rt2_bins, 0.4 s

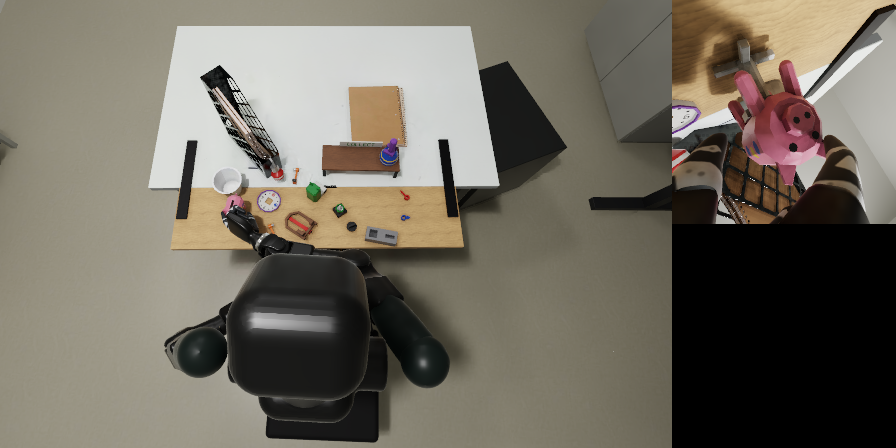R 409 296 90, 77 47 -43, -24 84 48, 68, tips 12 21 209, 17 105 203, -3 55 138, -25 64 135, -47 75 136. L 272 54 67, 22 -96 15, 86 26 44, 58, tips 5 36 183, 15 143 186, 25 88 133, 47 96 126, 69 107 120. Camera 31 -35 1120, 32 0 -95, 4 -100 1

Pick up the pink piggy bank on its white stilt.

0 130 129 129 129 128 128 233 127 136 129 127 125 128 128 128 128 128 128 128 128 128 128 128 128 128 128 128 128 83 128 128 128 128 128 128 128 128 128 128 128 128 128 128 128
